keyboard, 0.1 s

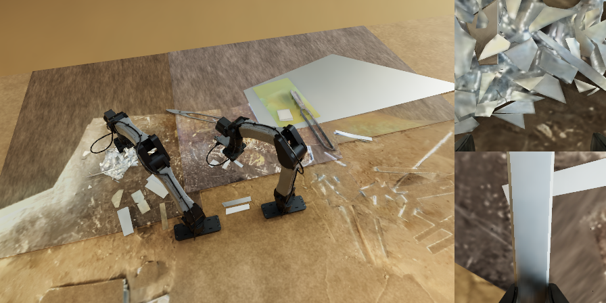R 30 1028 738, -7 100 7, 63 -1 78, 16. L -473 1031 800, -11 98 19, 82 -2 57, 63. Camera 1130, 0 80 60, 100 0 0

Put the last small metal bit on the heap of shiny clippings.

R> d1 s8 q3 x6 L> d15 r1 s1 k1 q1
